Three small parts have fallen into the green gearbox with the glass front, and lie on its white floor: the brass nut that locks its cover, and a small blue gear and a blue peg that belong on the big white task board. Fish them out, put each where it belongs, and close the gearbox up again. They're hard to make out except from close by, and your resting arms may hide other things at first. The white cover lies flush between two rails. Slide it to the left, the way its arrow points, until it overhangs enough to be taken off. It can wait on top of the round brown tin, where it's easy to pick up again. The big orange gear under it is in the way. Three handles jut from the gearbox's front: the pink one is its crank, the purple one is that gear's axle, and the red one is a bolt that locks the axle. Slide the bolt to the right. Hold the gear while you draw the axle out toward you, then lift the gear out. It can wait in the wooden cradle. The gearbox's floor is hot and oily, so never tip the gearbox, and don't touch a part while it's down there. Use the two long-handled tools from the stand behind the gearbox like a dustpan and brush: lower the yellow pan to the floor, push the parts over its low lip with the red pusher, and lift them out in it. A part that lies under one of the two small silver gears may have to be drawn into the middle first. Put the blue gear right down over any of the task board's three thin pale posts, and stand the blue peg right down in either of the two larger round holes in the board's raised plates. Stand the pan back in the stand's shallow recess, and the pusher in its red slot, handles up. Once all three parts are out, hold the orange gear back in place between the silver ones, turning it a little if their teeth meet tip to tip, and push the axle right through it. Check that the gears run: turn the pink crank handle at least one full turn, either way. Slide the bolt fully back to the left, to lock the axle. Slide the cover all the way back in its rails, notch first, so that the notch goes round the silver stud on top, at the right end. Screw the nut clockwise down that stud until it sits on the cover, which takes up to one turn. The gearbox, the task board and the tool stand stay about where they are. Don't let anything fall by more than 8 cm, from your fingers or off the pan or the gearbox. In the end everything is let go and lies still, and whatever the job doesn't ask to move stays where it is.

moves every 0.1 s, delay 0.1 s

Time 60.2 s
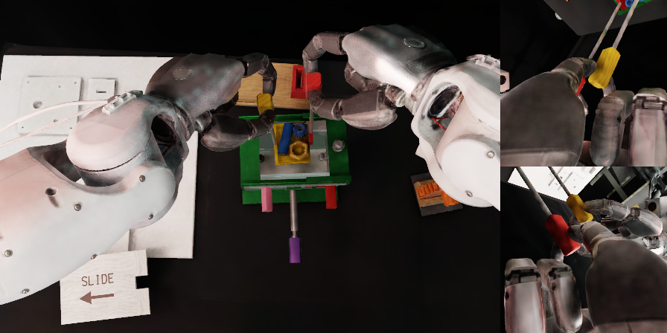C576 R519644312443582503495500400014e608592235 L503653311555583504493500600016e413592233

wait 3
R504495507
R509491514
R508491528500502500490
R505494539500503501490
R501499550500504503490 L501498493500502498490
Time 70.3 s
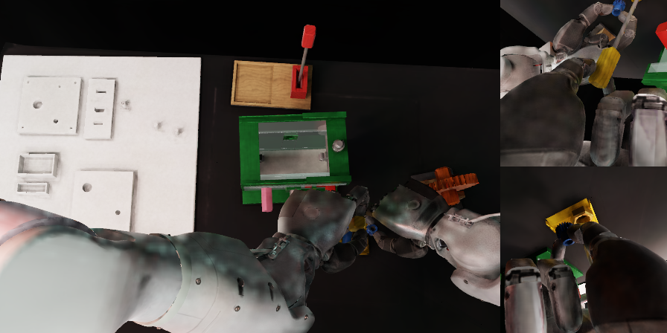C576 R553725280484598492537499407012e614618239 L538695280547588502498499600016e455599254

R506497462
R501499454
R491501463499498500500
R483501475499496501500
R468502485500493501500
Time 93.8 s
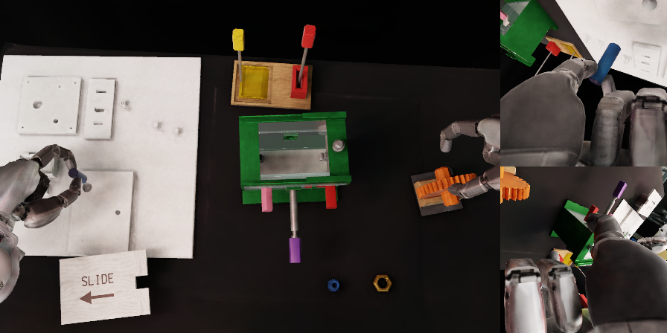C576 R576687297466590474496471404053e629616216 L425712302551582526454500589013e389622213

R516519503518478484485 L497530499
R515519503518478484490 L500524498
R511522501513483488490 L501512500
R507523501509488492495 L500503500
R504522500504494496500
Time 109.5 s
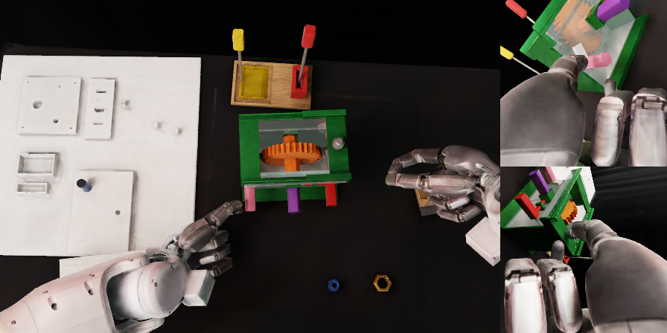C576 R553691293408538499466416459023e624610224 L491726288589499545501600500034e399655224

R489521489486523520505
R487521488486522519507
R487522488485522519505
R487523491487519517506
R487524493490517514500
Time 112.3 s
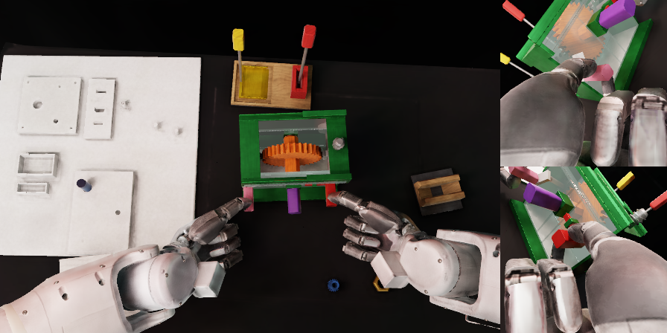C576 R534719290410500545501400503014e615633239 L495725291589499545502600499014e401656226

L494491500
L496490500
L497489500
L500489500
L502489500
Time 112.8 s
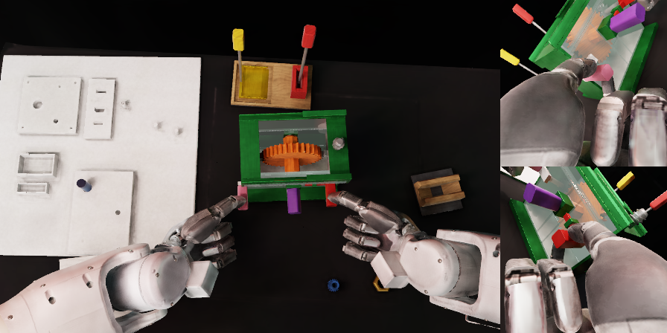C576 R534719290410500545501400503014e615633239 L493720291589499545502600499014e399653225

L505490500
L507491501
L509493501
L510494500
L510498500
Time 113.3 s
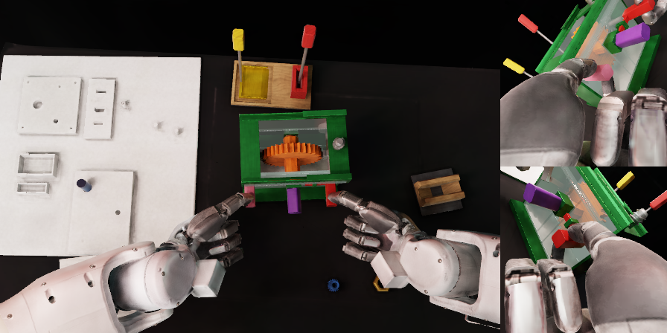C576 R534719290410500545501400503014e615633239 L496716291589499545502600499014e399653226

L511500500
L511502500
L511504500
L509507500
L508509500
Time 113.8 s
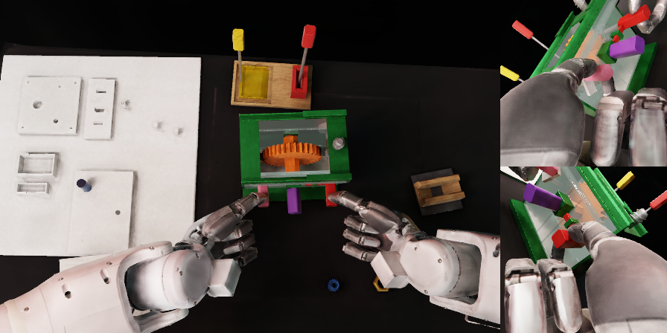C576 R534719290410500545501400503014e615633239 L502716291589499545502600499014e402655229

L505510500
L503511500
L500512500
L498512500
L495511500
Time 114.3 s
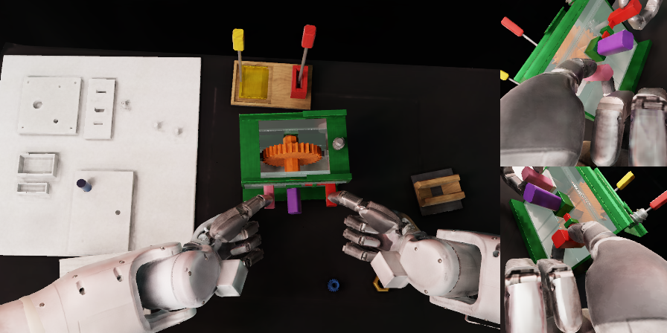C576 R534719290410500545501400503014e615633239 L504722291589498545502600499014e405658230

L494510500
L492508500
L490506500
L489503500
L488501500
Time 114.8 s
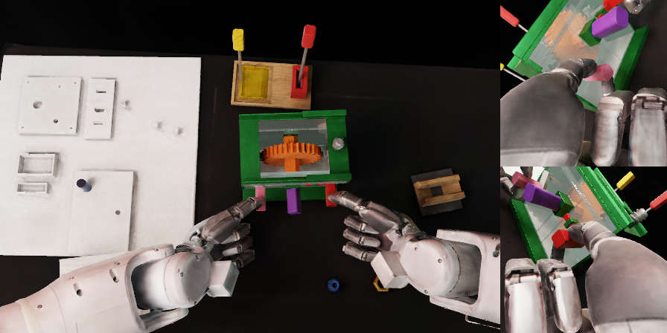C576 R534719290410500545501400503014e615633239 L500726291589499545502600499014e404658229

L489499500
L489497500
L490494500
L491492500
L495493500
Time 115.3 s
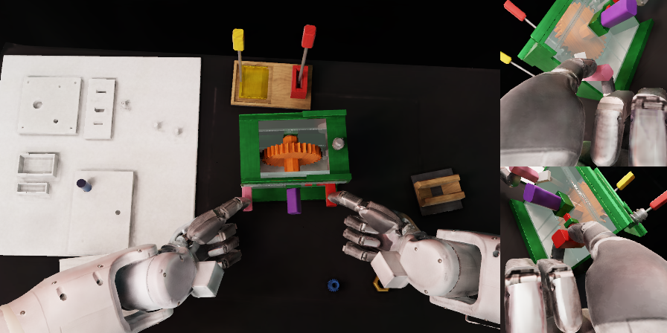C576 R534719290410500545501400503014e615633239 L494724291589499545502600499014e401656226

L497495500
L499498500
hold
hold
hold
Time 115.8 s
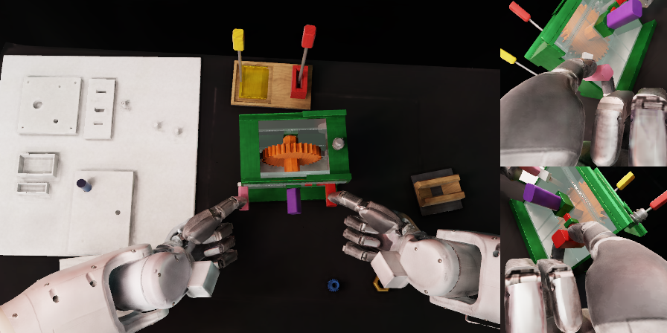C576 R534719290410500545501400503014e615633239 L493723291589499545502600499014e400654225

R498500500 L500500500500500500525
R496500500 L500500500500500500525
R492500500 L500500500500500500515
R489500500
R491500500 L492500496
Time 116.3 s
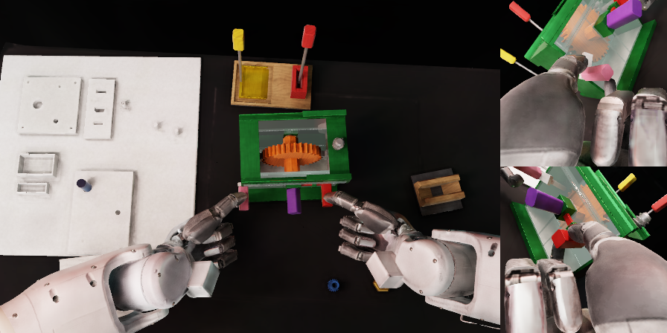C576 R531719290410500545501400503014e614634240 L493723291589499545502600499034e399654225

R494500500 L485500491
R497500500500500500527 L485498488503503502500
R498500500500500500527 L489496487506507504500
R499500500500500500516 L497491485513514508500
L504487482518519511500
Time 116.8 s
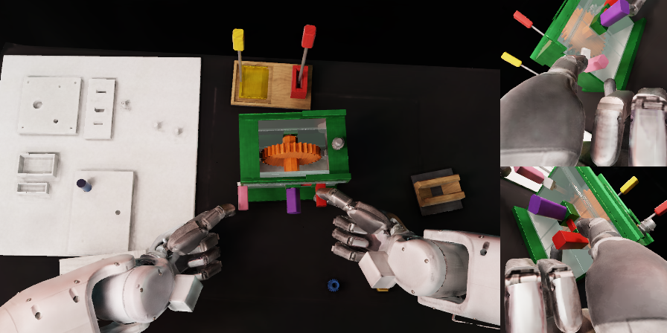C576 R529719290410500545501400503034e613634241 L488721286593500537497600507034e395651221

R508500496 L506485481520522512500
R516500492 L506485481521523512500
R523496489503497497500 L506486480521524513500
R525492488505494495500 L506486480521524513500
R525482489510488489500 L511490484521523513500
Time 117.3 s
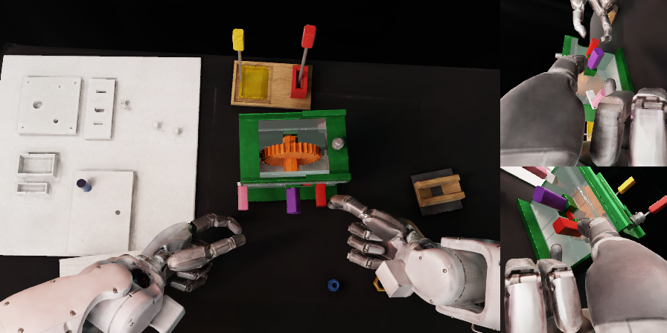C576 R536718286409502541498400500035e617631236 L492714276599517497487587548034e393645220

R525475489516482483500 L515495487521523513500
R526472490519480481500 L521500490521524513500
R525472489518479481500 L524504492521524513500
R522482488518479481500 L525505492521524513500
R520492487519479480500 L525505493521524513500
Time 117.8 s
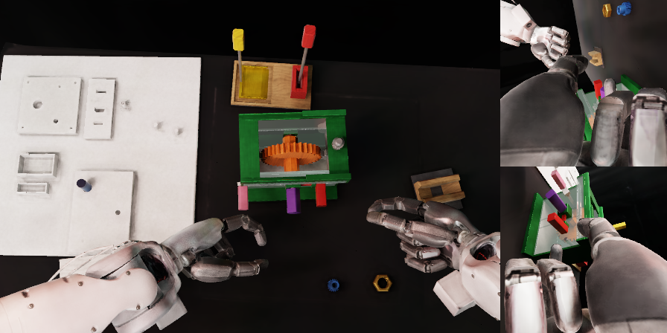C576 R550705280404524511474410465035e626617224 L502712270582548469498557582034e397641227

R517502485519479480500e507493484 L526505493521524513495
R515508485519479481500e504495489 L526505493521525513495
R514511484518479481500 L525505492521524513500
R514511484519479480500 L526505492521524513500
R514511483519479480500 L526505492521525513500
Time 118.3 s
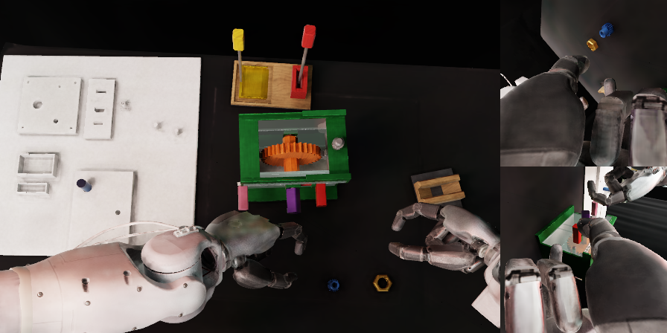C576 R559707272420559489468442425035e627611218 L516715266550579464528524593031e409638243

R513510483518478481500 L525505493522524513500
R513510484518478481500 L525506492521523513495
R514511484519479480500 L524507492519523512495
R513510484518479481500 L519516493513516508500
R512510484517480482500 L514525493508509505500
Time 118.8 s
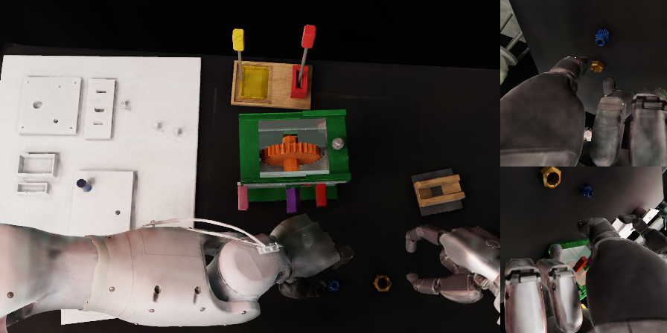C576 R566712264453587489491482402035e623604222 L529719262518597483562502578025e428632255

R509507488512486487500 L509525493503504502500
R505505492508491492500 L506521495
R502502497504496496500e502502498 L502512498
Re506503493 L500503499
hold
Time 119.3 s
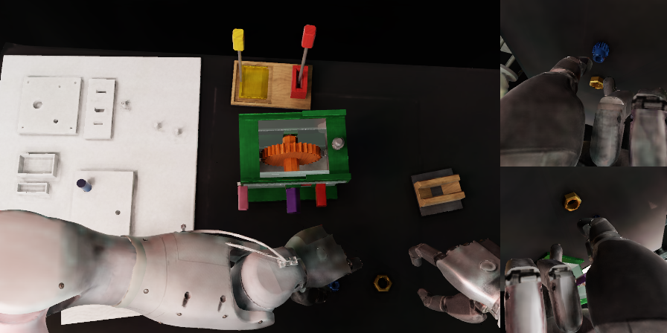C576 R568714260471595496508499400035e619600228 L533728260514598487567500575025e436637258

hold
hold
L501505499
L503510498
L503514496
Re507504492 L503515496
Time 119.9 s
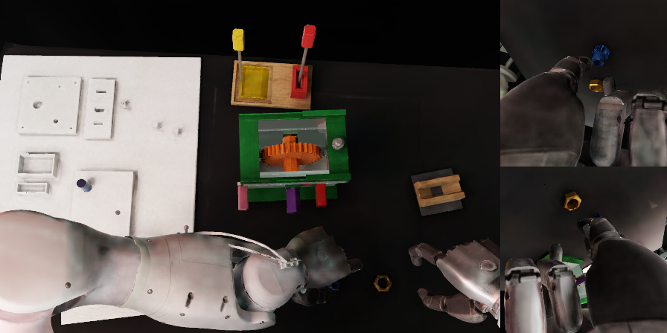C576 R568714260470595497508499400035e619601227 L534731259514598487567500575025e437638258

Re508505491 L503512497
L502509498
L501505499500500501483
L500502500500500501483
hold
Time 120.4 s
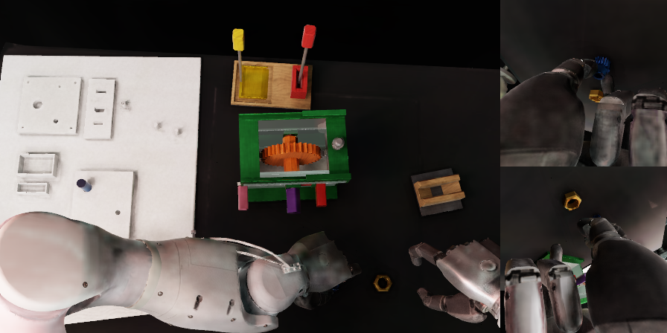C576 R568714260470595497508499400035e621601225 L535736258514598487567500574013e440642258

hold
hold
L500492500
L500485500
L496476501
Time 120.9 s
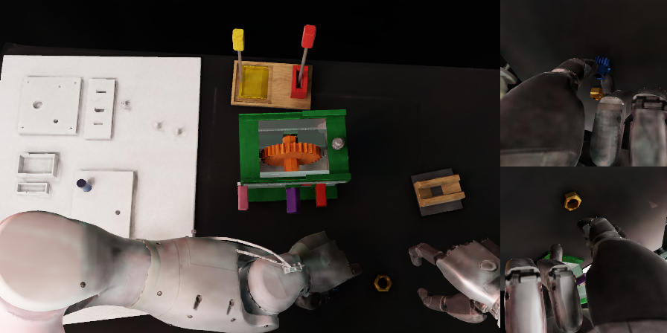C576 R568714260470595497508499400035e621602225 L535733258514598487567501574013e438640258

L491470501
R496507499 L479463503501499500500
R492514498e504518505 L468458504501498500500
R488523496e503527510 L456467510500494500500
R485530495 L448477514500491500500
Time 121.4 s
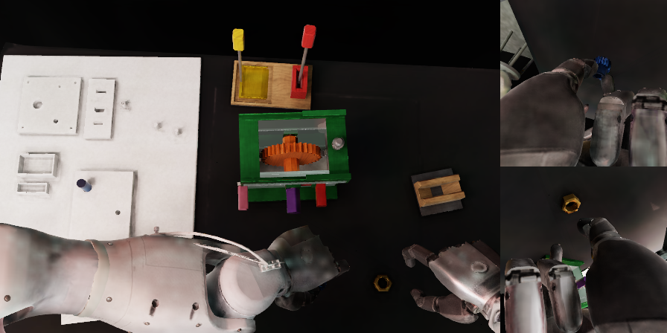C576 R566718259471596497508499400035e622606227 L524716259514598488565500576013e425627253

R486525495 L444485516500490500500
R489519496 L443490517500489500500
R494510498e502513500 L442491517500488500500
R498502499e507507492 L442491518500488500500
L444493523500488499500
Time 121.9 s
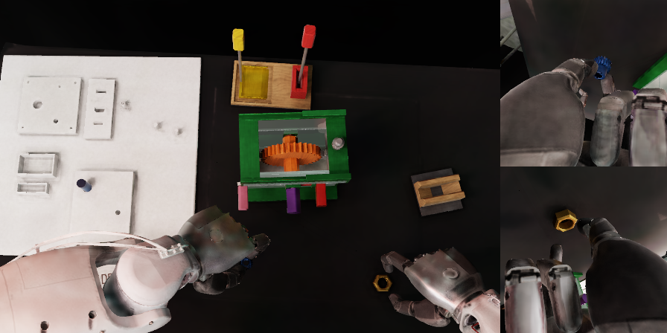C576 R561728258471596497508499400035e620617232 L494709267516598490549501587013e402620235

L447494527500487499500
L456498538500488500500
L464502547501489500500
Re505503493 L473506552500489500500
Re506504492 L479509554500490500500
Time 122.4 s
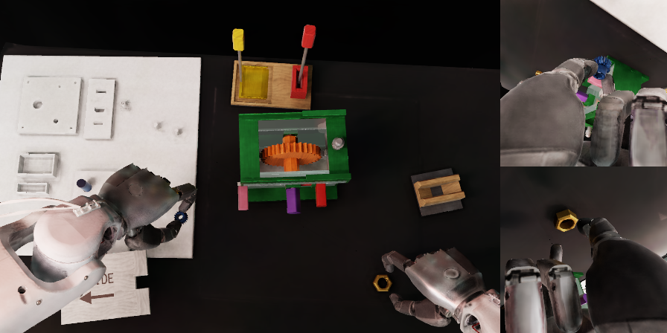C576 R561728258471596497508499400035e622618231 L469708287518598494529500596013e393621223

L482509554500491500500
L482509555500491500500
L482509555500491500500
L482509555500491500500
L486513546500492500500
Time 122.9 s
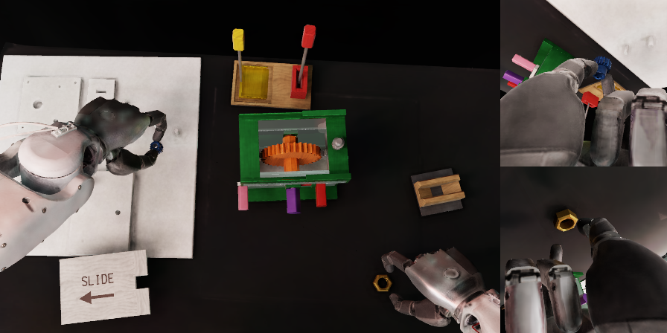C576 R561728258470595497508499400035e623619230 L458712318519598498511500599013e403623237

L489517538499494500500
Re504503494 L494524522499497500500
Re505503493 L499530507
L500527502
L501521500
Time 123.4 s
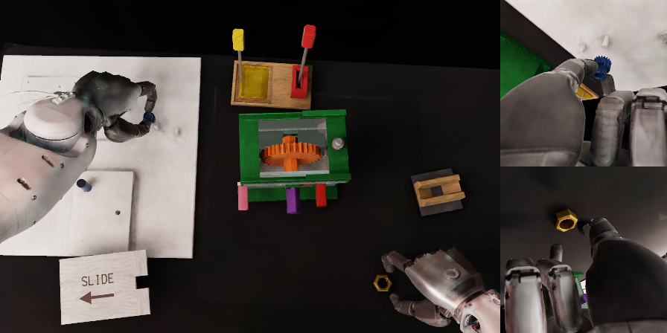C576 R561728258470595497508499400035e624619228 L453724331519598498503501600013e412632246

L502511499
L501503499
hold
hold
hold
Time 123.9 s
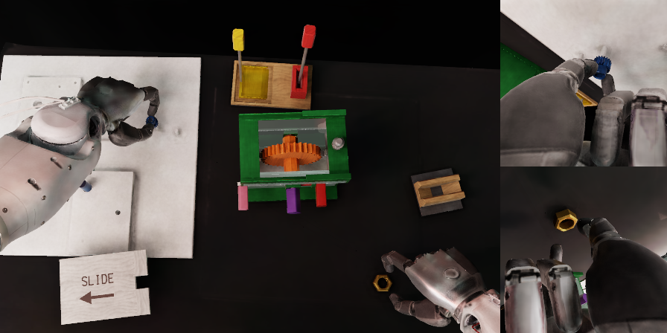C576 R561728258470595497508499400035e624619228 L453728331519598498503501600013e414635247

hold
L502502501501499499500
L504504501501500498500
L502504499
L501503499
L500504500
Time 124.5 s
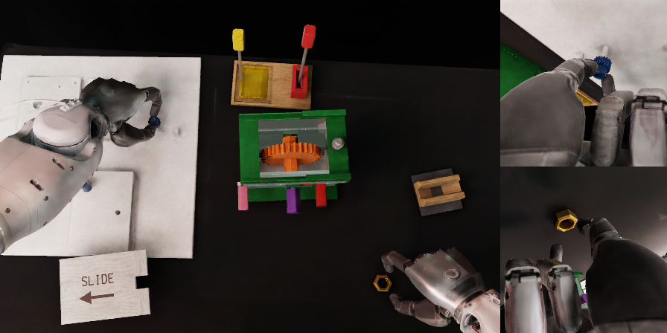C576 R561728258470595497508499400035e624620228 L454729331520598499503500600013e414636247

L500504500
L500504500
L500504500
L501504500
L500504500
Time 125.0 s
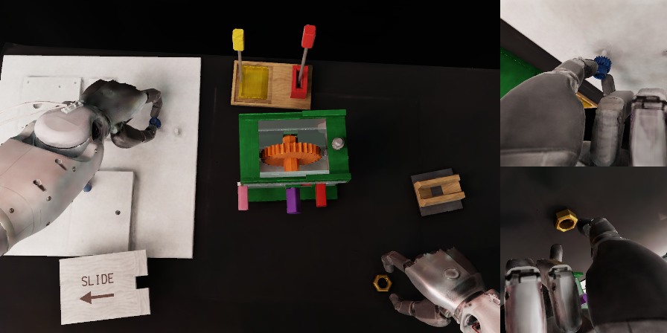C576 R561728258470595497508499400035e624620228 L454731331520598499503500600013e415637248

hold
hold
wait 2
L500502500
L500505500
L500506500
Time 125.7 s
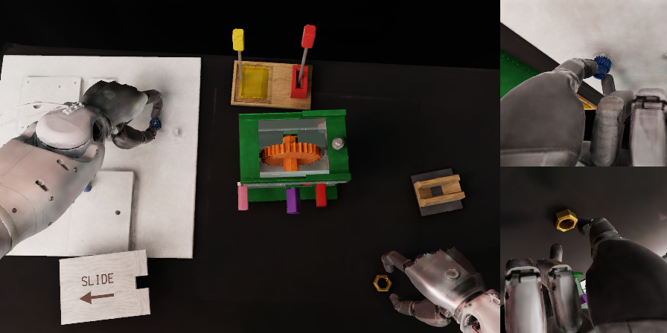C576 R561728258470595497508499400035e624620228 L454732331520598499503500600013e416638248

L500506500
L500504500500499500518
L500501500500499500518
L500500500500500500511
hold
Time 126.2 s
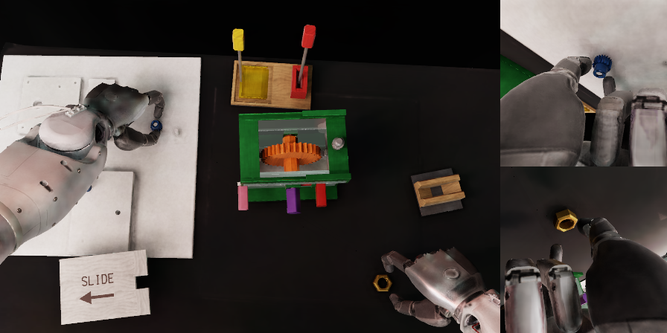C576 R561728258470595497508499400035e624620228 L454734331520598499503500600025e416639248

hold
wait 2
L500490500
L500481500
L497470498500499499500
L495463495498498498500
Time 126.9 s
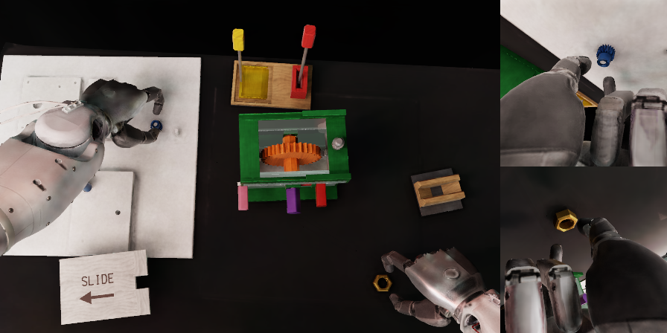C576 R561728258470595497508499400035e624620228 L455728331521598499503500600026e413636246

L483467483493491492500
L474475470488485486500
L465481461484481482500
L462483456483479480500
L460485454482478479505
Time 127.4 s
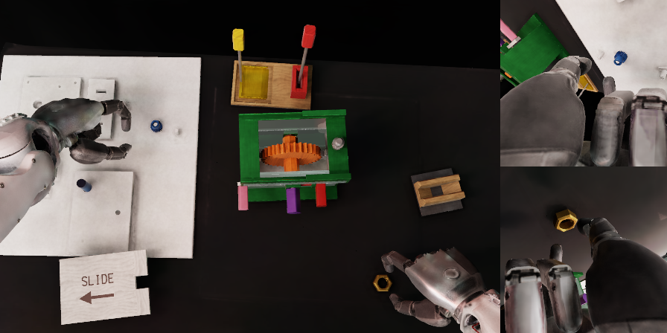C576 R561728258470595497508499400035e624620228 L443714317545589488482522596026e398628230

L460485454482477479505
L461484454482477479500
L461484454482478479500
L462486453482478479500
L463487453482478479500
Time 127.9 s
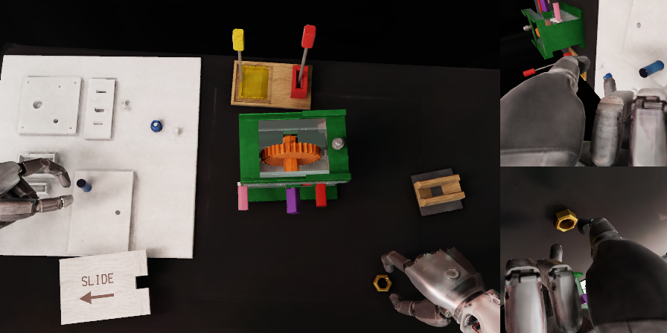C576 R561728258470595497508499400035e624620228 L422707292580559488464563569030e386632199

L470494452482478479505
L477501452483478479505
L485511451482478479500
L491519450481478479500
L495523450481478479500e506487473
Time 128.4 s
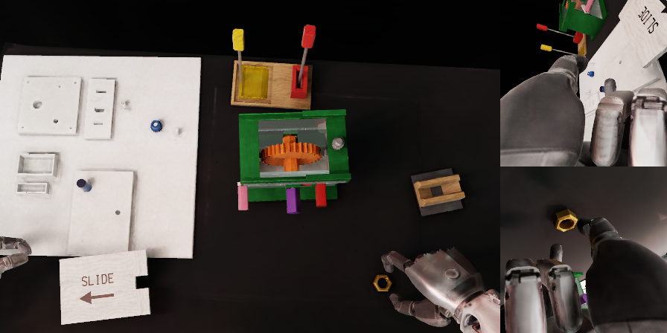C576 R561728258470595497508499400035e624620228 L409708266597522512476593528034e387639172

L496524450482478479500e504480482
L499528461486484485500
L502530474490489489500
L508529492495494494500e492498525
L512527503e490499536
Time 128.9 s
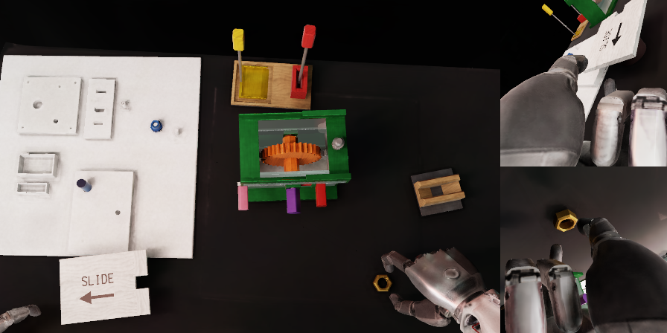C576 R561728258470595497508499400035e624620228 L409723246592500539500600500034e389635166

L516516507
L518504509
L511500505
L502500501
hold
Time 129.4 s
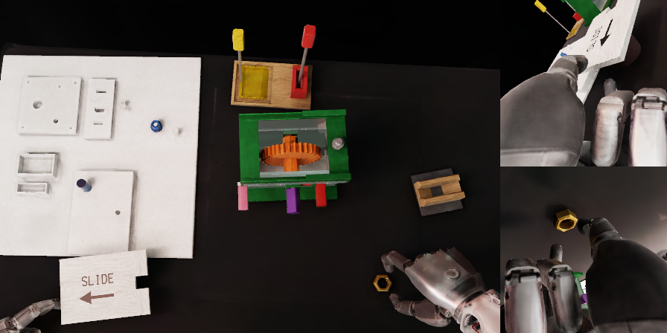C576 R561728258470595497508499400035e624620228 L416728249592499539501600499034e386635175

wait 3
L510500504
L520500508
L520499508
L517499507
L509500504500500500465
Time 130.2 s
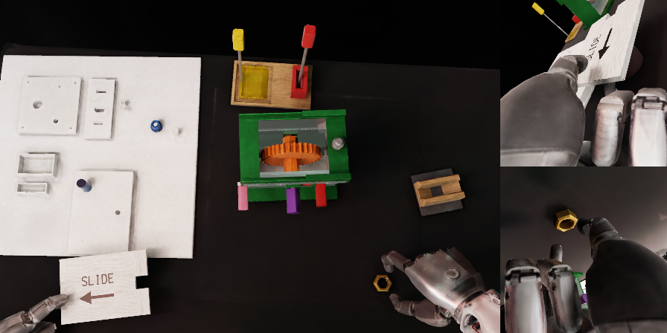C576 R561728258470595497508499400035e624620228 L422728251592499539501600499034e386635177

L503500502500500500465
L500500501500500500491
hold
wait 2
L500492500
L500484500
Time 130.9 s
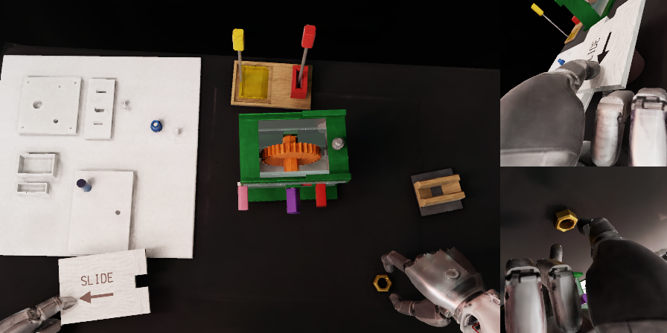C576 R561728258470595497508499400035e624620228 L424728252592499539501600499006e386635177

L502470504
L505458508
L510458516e503486486
L516462523e498486503
L528475533499502500497
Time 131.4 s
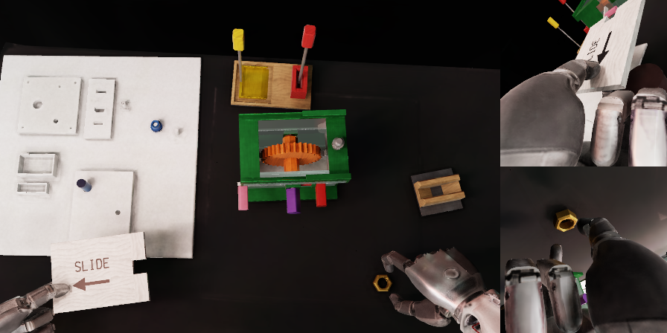C576 R561728258470595497508499400035e624620228 L428709258592499539501600500006e388632168

L536486542499503500497
L541489546500503500497
L542491547500503501497
L542491547500503501497
L542491547500503500497
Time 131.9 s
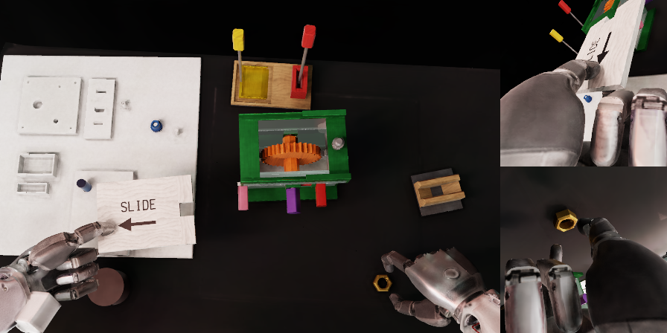C576 R561728258470595497508499400035e624620228 L447702281593500535501600498006e385634188

L542493544500503500497
L543494540500503500497
L541499530
L540503522
L538507515
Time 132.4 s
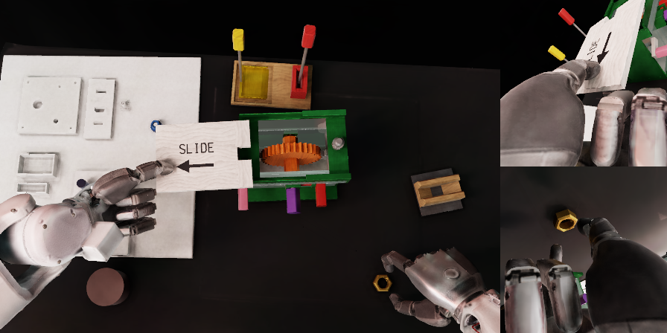C576 R561728258470595497508499400035e624620228 L468699301595500532501600498006e389635215

L536508511
L529507507
L523505505
L511503503
L503501501
